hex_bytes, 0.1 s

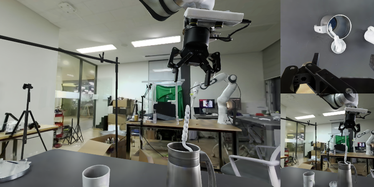R 153 -60 389, -14 99 -5, -99 -14 7, 88. Camera 344, 0 -8 100, 100 -1 0

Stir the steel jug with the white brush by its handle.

800800800800800800000
